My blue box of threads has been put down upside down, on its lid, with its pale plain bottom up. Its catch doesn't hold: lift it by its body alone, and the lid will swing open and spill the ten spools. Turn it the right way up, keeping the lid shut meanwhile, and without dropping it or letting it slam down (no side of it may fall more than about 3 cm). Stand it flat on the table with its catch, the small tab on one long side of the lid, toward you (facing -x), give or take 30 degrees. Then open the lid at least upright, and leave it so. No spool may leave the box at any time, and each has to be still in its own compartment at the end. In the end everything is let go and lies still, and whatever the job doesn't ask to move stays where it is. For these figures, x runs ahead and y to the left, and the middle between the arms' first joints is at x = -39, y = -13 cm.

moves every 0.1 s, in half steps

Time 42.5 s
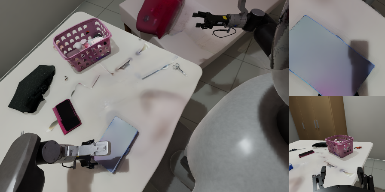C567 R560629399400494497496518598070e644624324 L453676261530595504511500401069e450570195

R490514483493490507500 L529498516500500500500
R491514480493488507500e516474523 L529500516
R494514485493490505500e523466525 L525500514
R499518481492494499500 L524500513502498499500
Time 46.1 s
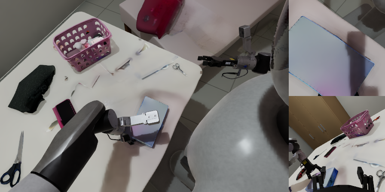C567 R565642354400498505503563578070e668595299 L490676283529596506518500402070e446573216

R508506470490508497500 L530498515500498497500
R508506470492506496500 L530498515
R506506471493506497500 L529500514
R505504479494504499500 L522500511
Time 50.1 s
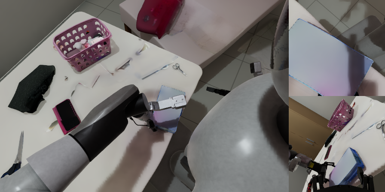C567 R572651324406510532525586545070e656584256 L514676297530595508522501402070e449581237

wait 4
R500504497496502501500 L510500507
R501508492492504503500 L519500513
R504512488491502504500 L526500516
R505512489492502503500 L525500514500502500500
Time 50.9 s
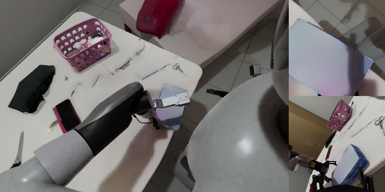C567 R572653323406511534524588540070e656584256 L518676299530595508522501402070e450582241

R501508492494502502500 L526500516500504500500
R500506493493502505500 L524500517
R501508494493502505500e507502510 L524500517499504498500
R501508494e508500511 L523500515
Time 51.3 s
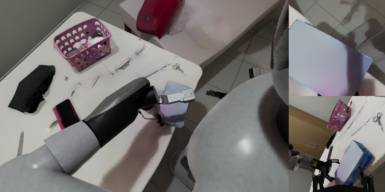C567 R572654322407510535523590536070e657584257 L523676303530595507520501402070e452584246

R501508492496500501500 L524500513
R501510492492500503500 L525500514
R501512492492502503500 L526500516500504500500
R500510493495502503500 L524498517
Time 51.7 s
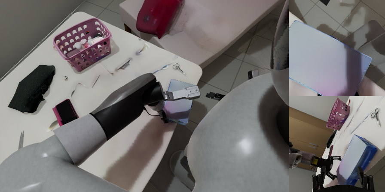C567 R573656320407510535522592532070e657585257 L528676306530595506519501402070e455585251

R499504496 L516500508
R500510493493502505500 L515500507
R500516490489502505500e505508511 L516500508
R499520488487502506500e506510513 L502494503
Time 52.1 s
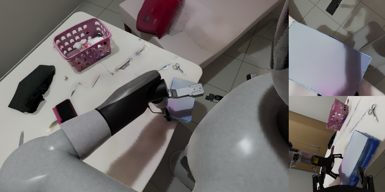C567 R573659318407509536519595526070e657586258 L531676308530595506518500402070e456586254

R498518487489502505500 L484490494
R497512492493500505500 L481492494
R498506497497500502500 L481490491
R499506498497500502500 L480486485500498500500
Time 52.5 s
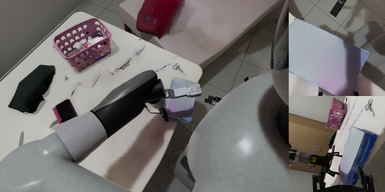C567 R572661317407508536517596522070e657588259 L528674307531595506519501402070e455584251

R498506497 L475486486
R498506497497500502500 L476484487500496500500
R499504498e508502511 L476484487500494500500
R499504498497502502500e509502513 L475482486
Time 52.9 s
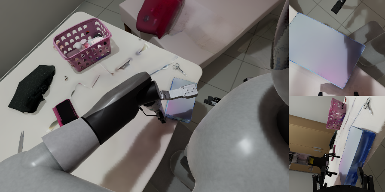C567 R572662316407508536516597520070e658588260 L523671304531595507522501402070e452582246

R499506496 L476482487500496500500
R499508496497500502500 L478484489500496500500
R499506498 L478486486500496500500
R499506498497500502500 L477488485499496498500
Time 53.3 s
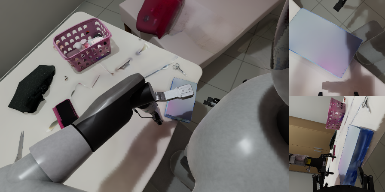C567 R572663316407508537515597518070e658589261 L519668302531595508525501403070e450579241

R498504497 L476488483
R498504497497500502500 L474488484500496500500
R498506497 L473490482
R499506498497500502500 L475492481500496500500
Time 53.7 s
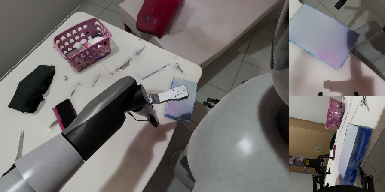C567 R572664315407507537514598516070e658590261 L514666299531595509527501404070e448577235

R497506500 L475490481
R497506500497500502500 L477490482498496501500
R498504497 L476492483
R498504497497500502500 L475494481500498500500
